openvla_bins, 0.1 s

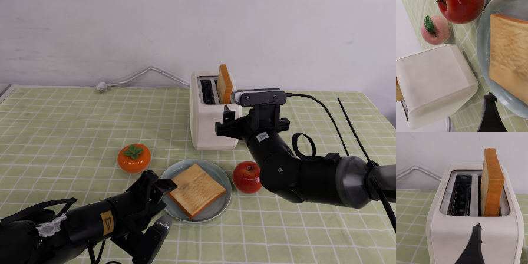R 95 -48 535, -15 -51 85, 99 -7 13, 61. L -66 125 481, 57 -7 82, -43 83 36, 44. Camera 532, 2 -74 -68

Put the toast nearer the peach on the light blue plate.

127 127 129 129 129 129 140 116 119 127 133 122 120 114
